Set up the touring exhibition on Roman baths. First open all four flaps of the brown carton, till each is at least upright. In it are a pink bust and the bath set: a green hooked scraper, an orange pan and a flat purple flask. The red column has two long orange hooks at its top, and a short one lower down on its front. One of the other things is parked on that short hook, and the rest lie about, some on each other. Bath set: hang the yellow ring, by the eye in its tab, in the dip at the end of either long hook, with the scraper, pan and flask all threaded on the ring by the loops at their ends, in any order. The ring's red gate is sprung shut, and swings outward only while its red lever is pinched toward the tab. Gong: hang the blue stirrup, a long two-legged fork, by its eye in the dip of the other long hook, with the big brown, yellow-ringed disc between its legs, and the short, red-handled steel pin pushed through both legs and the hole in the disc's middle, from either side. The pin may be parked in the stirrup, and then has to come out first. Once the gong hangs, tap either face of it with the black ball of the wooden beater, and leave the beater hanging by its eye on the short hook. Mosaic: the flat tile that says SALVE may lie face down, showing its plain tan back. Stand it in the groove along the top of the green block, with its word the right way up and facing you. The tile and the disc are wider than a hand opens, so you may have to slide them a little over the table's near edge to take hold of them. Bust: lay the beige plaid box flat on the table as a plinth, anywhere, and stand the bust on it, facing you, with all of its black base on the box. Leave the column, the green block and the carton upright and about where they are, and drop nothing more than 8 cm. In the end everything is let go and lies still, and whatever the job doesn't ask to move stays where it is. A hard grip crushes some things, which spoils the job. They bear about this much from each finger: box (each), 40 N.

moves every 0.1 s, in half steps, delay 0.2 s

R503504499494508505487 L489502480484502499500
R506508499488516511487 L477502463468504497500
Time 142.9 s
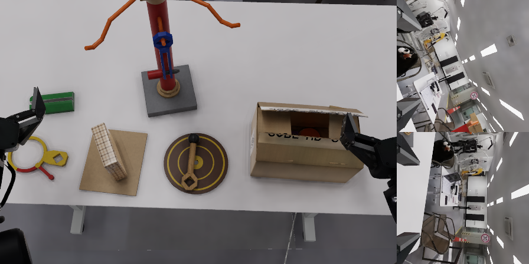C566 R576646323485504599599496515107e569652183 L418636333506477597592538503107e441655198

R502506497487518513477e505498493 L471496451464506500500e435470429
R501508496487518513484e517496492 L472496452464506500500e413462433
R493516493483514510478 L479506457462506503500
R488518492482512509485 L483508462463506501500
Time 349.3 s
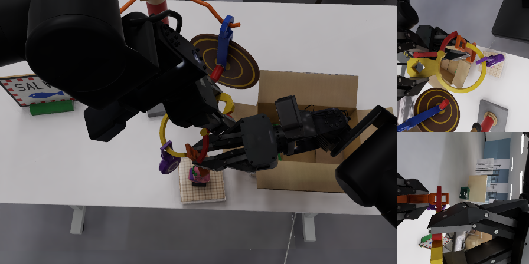C566 R498653299404523487484490598015e602634236 L510635312549586516469500595045e413574281

hold
hold
hold
hold
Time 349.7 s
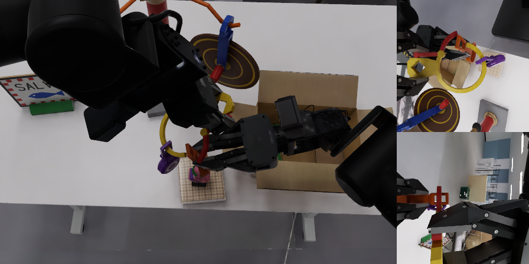C566 R498653299404523487484490598015e602634236 L510635312549586516469500595045e413574281

hold
hold
hold
hold
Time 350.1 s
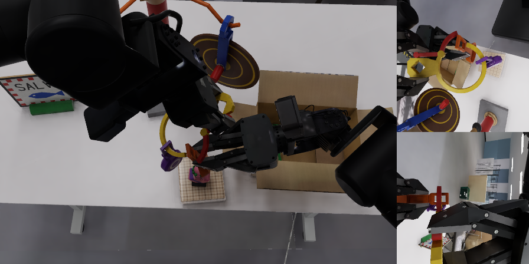C566 R498653299404523487484490598015e602634235 L510635312549586516469500595045e413574281

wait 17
R500502500505504503490
R498502499507506507490
R498506496
R494508498
R490508500503504499490
R487508501504506501490
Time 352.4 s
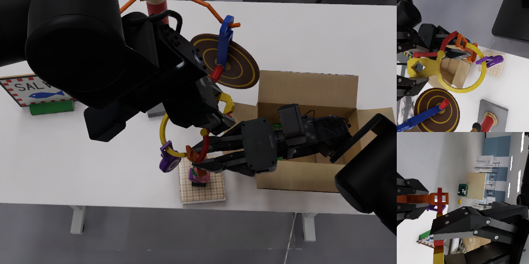C566 R498653299403521490487487598015e602635233 L510635312549586516469500595045e413574281

R484510499509516501490
R481510504515528503490
R489508498511518502490
R491506499509514501490
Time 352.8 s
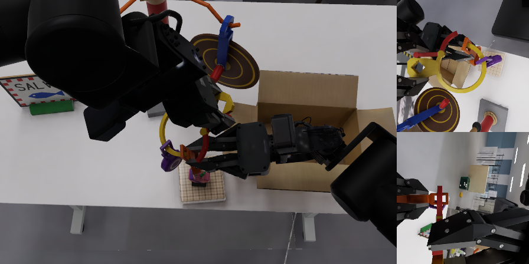C566 R494655300402520505500479598015e602637230 L510635312548586517468499595045e413574281

R490504508512520501490
R489506502511518502490
R491506503509518501490
R491506506511522502490
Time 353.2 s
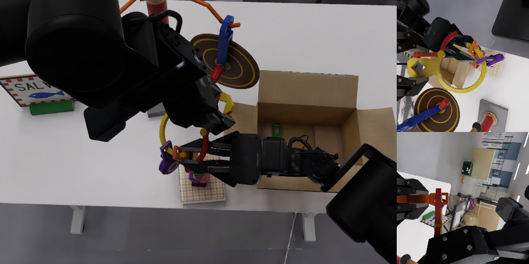C566 R493656301403519516511472595015e602639226 L510635312549586516469500595045e413574281

R491504506512520501490
R494504501504510501490
R495500497
hold
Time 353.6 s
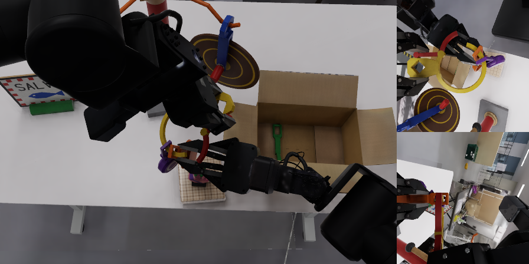C566 R491657302406516531524465590015e602640222 L510635312549586516469500595045e413574281

hold
hold
hold
hold
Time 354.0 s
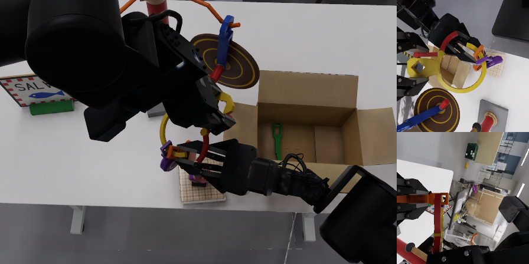C566 R491657302406516531524465590015e602641221 L510635312549586516469500595045e413574281

hold
hold
hold
hold
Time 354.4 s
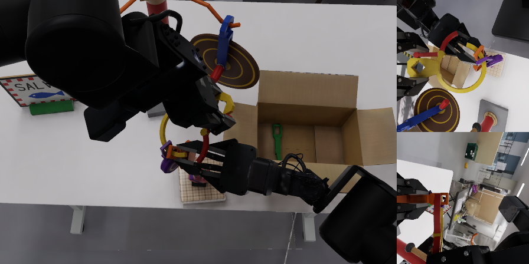C566 R491657302406516531524465591015e602641221 L510635312549586516469500595045e413574281

hold
hold
hold
hold
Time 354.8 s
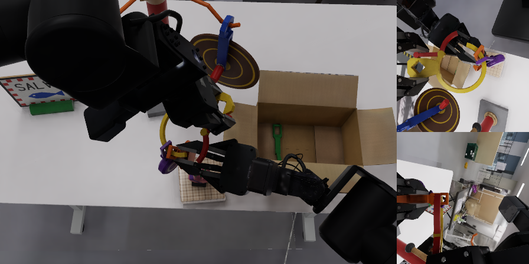C566 R491657302406516531524465591015e602641221 L510635312549586516469500595045e413574281

hold
hold
hold
hold
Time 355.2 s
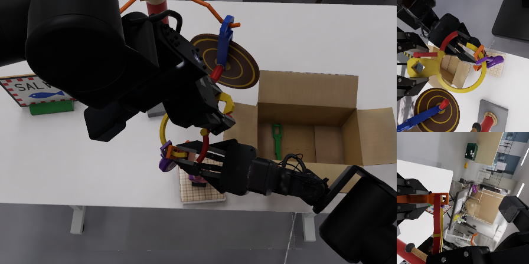C566 R491657302406516531524465591015e602641221 L510635312549586516469500595045e413574281

hold
hold
hold
hold
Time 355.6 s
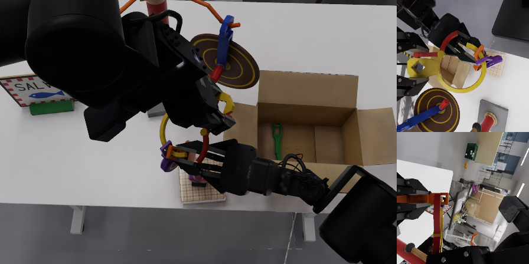C566 R491657302406516531524465591015e602641221 L510635312549586516469500595045e413574281

hold
hold
hold
hold
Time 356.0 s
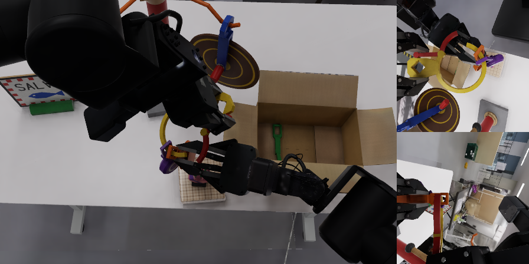C566 R491657302406516531524465591015e602641221 L510635312549586516469500595045e413574281

hold
hold
hold
hold
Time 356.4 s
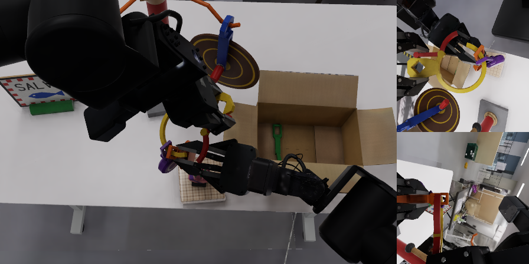C566 R491657302406516531524465591015e602641221 L510635312549586516469500595045e413574281

hold
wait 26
R500500500500500500522
R500500500500500500522
R500500500500500500518
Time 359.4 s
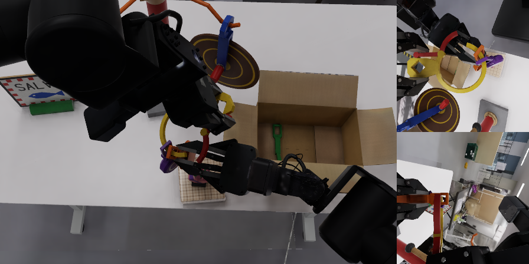C566 R491657302406516531524465591016e602641221 L510635312549586516469500595045e413574281

R502500501500500500505
hold
hold
hold
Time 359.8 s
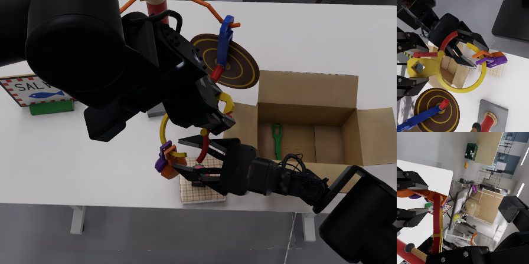C566 R491657302406516531524465591035e602641221 L510635312549586516469500595045e413574281

R529498493
R556496485
R568500486495506497500
R561500488492510494500
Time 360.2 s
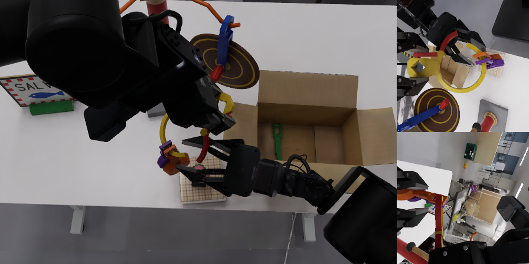C566 R494656301406516531524465591036e604639220 L510635312549586516469500595045e413574281

R552498494486518493500
R549498499480524491500
R544496499477524491500
R542496502477526491500
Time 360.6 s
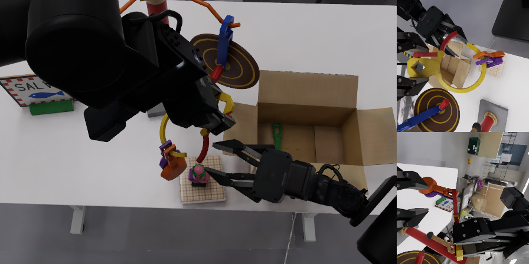C566 R507656300411523539533472590036e613633214 L510635312549586516469500595045e413574281

R541498504477528491500
R539500503476528489500
R537504506476526489495
R536502508478526490495e495508497
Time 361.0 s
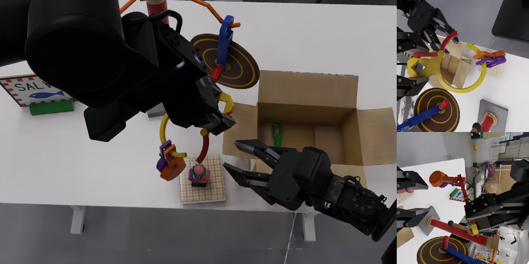C566 R515657301422537551550487586036e618629210 L510635312549586516469500595045e413574281

R536506510477528491500e486518500
R532506510477528491500
R533508513478528490500
R532504517480528491500
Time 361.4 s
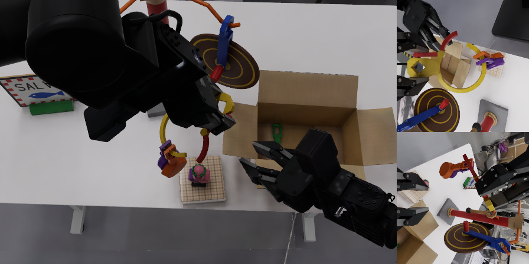C566 R523660302437553557566498575031e617630210 L510635312549586516469500595045e413574281

R531508519478528493500
R533512520477528491500
R531514521477528491500
R531512526478528493500
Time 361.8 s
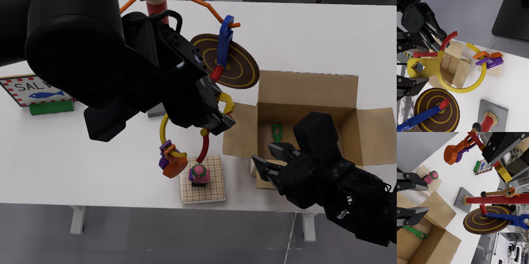C566 R530663304453567557580505560031e609637215 L510635312549586516469500595045e413574281

R528516526477530491495e453516551
R529518529477530491495e480494554
R529524529475528490500
R524526529474528492500
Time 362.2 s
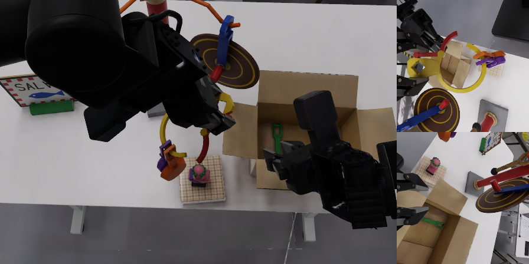C566 R537668308472581551592508538028e597642225 L510635312549586516469500595045e413574281

R521528534475528490500e510468556
R520528535475528490500e517462557
R524530536475526488500
R521532536475526488500
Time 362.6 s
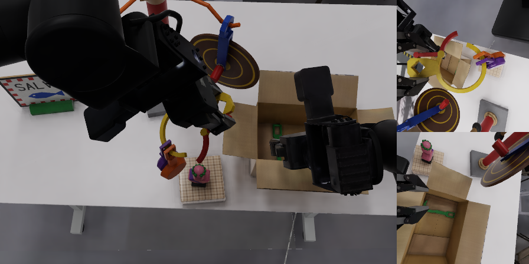C566 R541672313485590541598508519027e596639234 L510635312549586516469500595045e413574281

R515536535478524490495e489470551
R514540533481522492495e496468548
R517550528487514494500
R508554520492508497500
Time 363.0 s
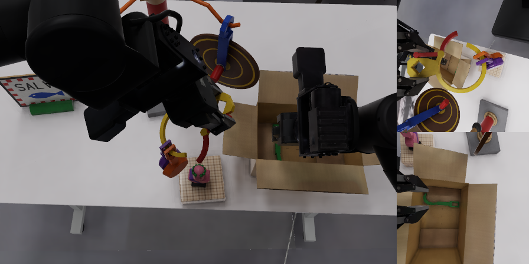C566 R545680320498597526600503499024e594634244 L510635312549586516469500595045e413574281

R502544511495504497500
R500536507e504484515
R500530507e511482512
R510526507
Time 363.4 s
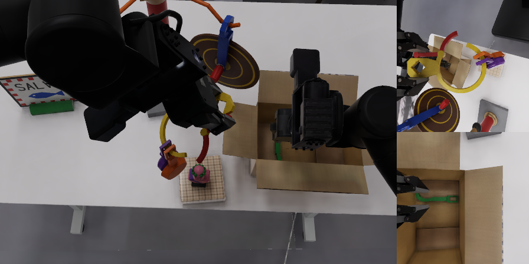C566 R546690323501598521600501493023e592632248 L510635312549586516469500595045e413574281

R504522505
R502518504
R501514503
R501514503
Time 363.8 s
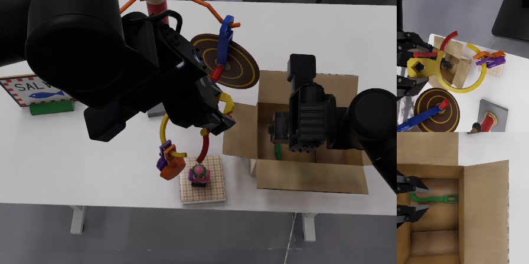C566 R546695324502598521600500493023e593631249 L510635312549586516469500595045e413574281

R498514503
R499514504e503492507
R501510503e504490508
R506502502
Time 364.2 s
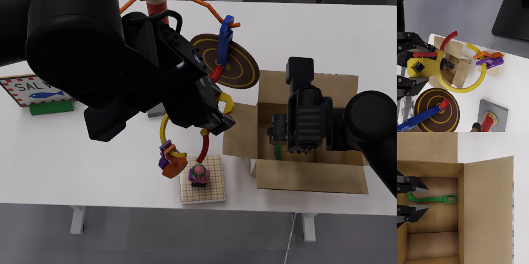C566 R546698325501598521600500493023e592631249 L510635312549586516469500595045e413574281

hold
hold
hold
hold
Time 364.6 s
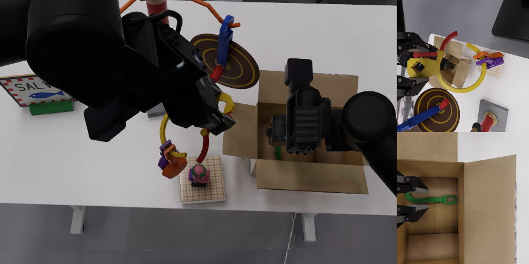C566 R546699325502598521600500493023e593630250 L510635312549586516469500595045e413574281

hold
hold
hold
hold
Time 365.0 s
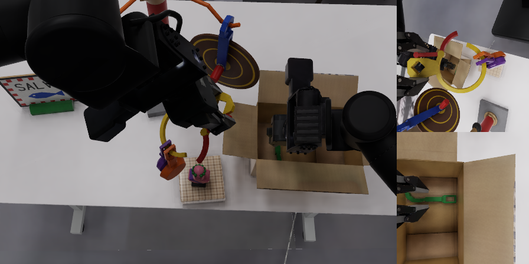C566 R546698325502598521600500493023e593630250 L510635312549586516469500595045e413574281

hold
hold
hold
hold
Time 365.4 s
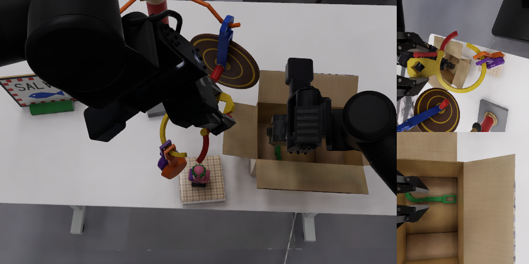C566 R546698325502598521600500493023e593630250 L510635312549586516469500595045e413574281

hold
hold
hold
hold
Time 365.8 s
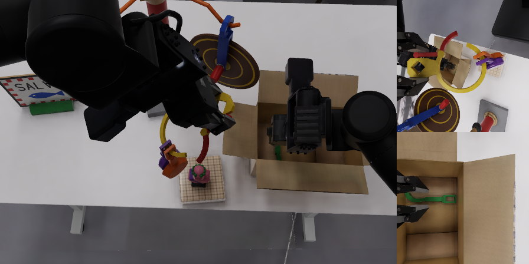C566 R546698325502598521600500493023e593630250 L510635312549586516469500595045e413574281

hold
hold
hold
hold
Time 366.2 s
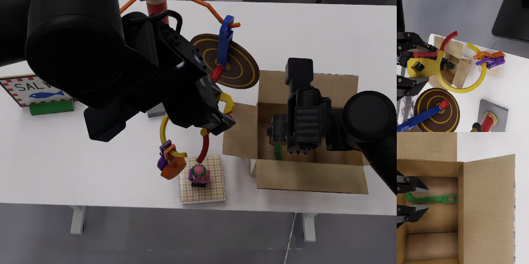C566 R546698325502598521600500493023e593630250 L510635312549586516469500595045e413574281

hold
hold
hold
hold
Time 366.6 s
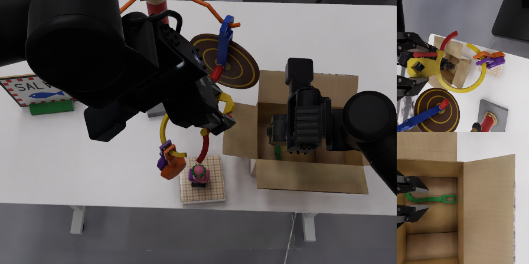C566 R546698325502598521600500493023e593630250 L510635312549586516469500595045e413574281

hold
hold
hold
hold
hold
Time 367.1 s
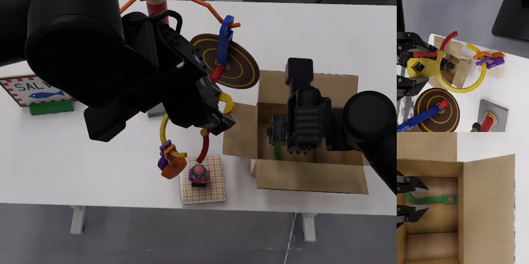C566 R546698325502598521600500493023e593630250 L510635312549586516469500595045e413574281

hold
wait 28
R501526506
R501552513
R500558510
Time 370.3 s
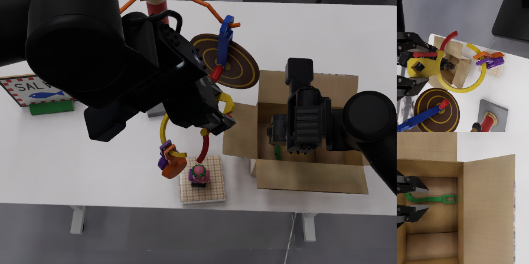C566 R546699325502598521600500493023e593630250 L510635312549586516469500595045e413574281

R502548508
R502542508
R501538506
R499522502497500501478
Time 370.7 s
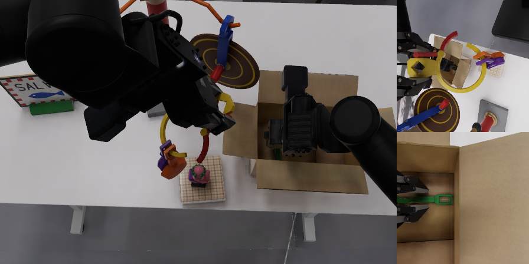C566 R547709328501598521600500493023e589630252 L510635312549586516469500595045e413574281

R500508500497500501478
R499500502500500500488
R497500501500500500489
R498500499500500500489
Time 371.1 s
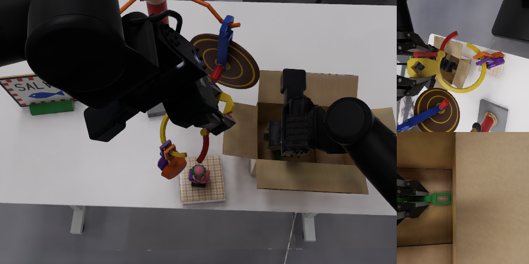C566 R547713328501598520600500493012e587630253 L510635312549586516469500595045e413574281

R498502499500500500489
R498478499
R498454499
R501426503
R503410502
R503392507
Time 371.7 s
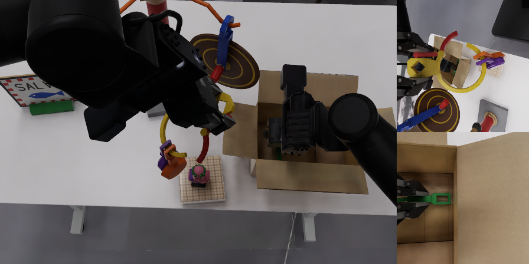C566 R546707327502598520600500493012e589629253 L510635312549586516469500595045e413574281

R502384508
R502428508
R503476507
hold
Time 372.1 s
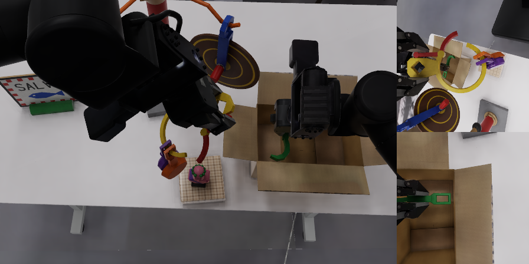C566 R546687328501598520600500493012e593627253 L510635312549586516469500595045e413574281

hold
hold
R476490493507488507490
R451478486516476516490
R441472484519472518490
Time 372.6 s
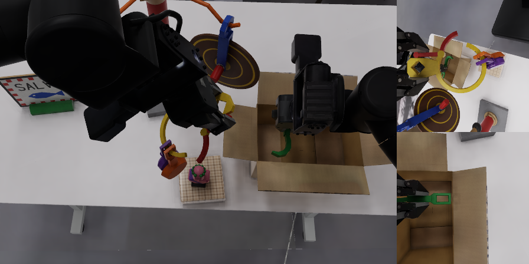C566 R546685328500598521600501495012e594626253 L510635312549586516469500595045e413574281

R442474482519472518490
R442474482518472520490
R445474482518472520490
R448474481519472518490
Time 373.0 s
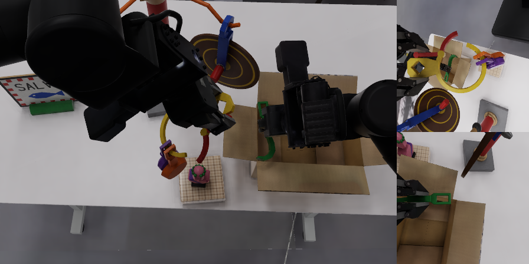C566 R532679324479592533597515519012e598628248 L510635312549586516469500595045e413574281

R450476481519472518490
R454480478518472520490
R459482479518474520490
R461482479519474518490
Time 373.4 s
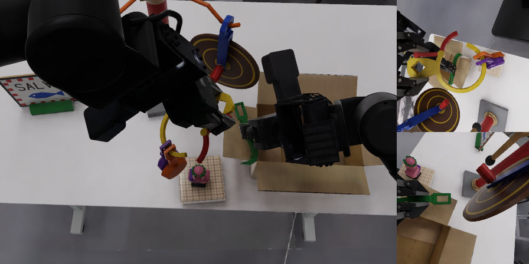C566 R523675321462584539589523538012e601629245 L510635312549586516469500595045e413574281

R461484479519472518490
R464488475516472518490
R466490475516472518490
R468492476519472518490
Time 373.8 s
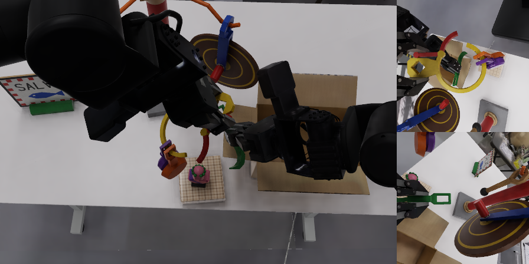C566 R514671318443571541576528559012e605629240 L510635312549586516469500595045e413574281

R469494474518474517490
R472496474516474518490
R475494476516472518490
R481496478518472517490
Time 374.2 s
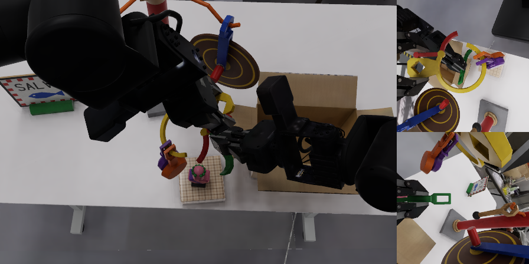C566 R507668313424554535556527578012e609628235 L510635312549586516469500595045e413574281

R484496482518474517490
R487498484516474518490
R489500485516472518490
R492500487518474517490
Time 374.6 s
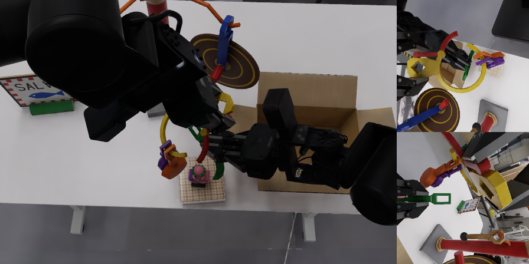C566 R503665309411539524534521591012e610629233 L510635312549586516469500595045e413574281

R492498490516474518490
R499498494516474518490
R504498498518474517490
R506496499518474517490
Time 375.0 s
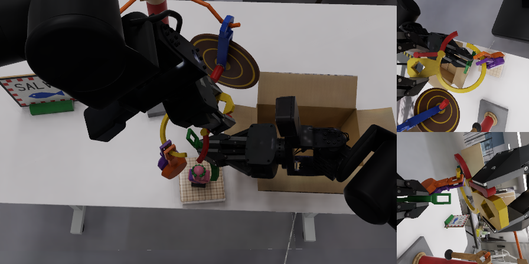C566 R501664307404525511515513598012e607631234 L510635312549586516469500595045e413574281

R504494501518476517490e455524516
R504490501516478516490e454522517
R502486501515480517490
R496480502513484513490
